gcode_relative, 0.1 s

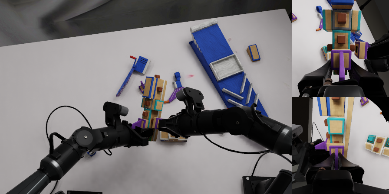R 192 -3 207, 22 74 -64, 10 -67 -74, 5. L 197 54 169, 27 -71 -65, -47 -69 55, 31. Camera -4 -1 843, 42 6 -91, -8 -99 -10

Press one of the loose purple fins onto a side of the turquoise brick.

T1 G91 G1 X-0.1 Y-0.4 Z0.0 A0.0 B0.0 C0.0 S0.0
T2 G91 G1 X0.0 Y0.0 Z0.0 A0.1 B0.0 C0.2 S0.0
